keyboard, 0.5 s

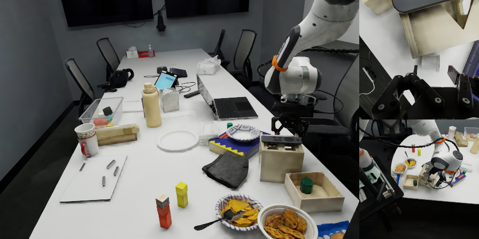R 405 548 884, -10 98 -16, -86 0 52, 67. Camera 625, -4 42 91, 100 8 0

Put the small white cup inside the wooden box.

> f28 x1
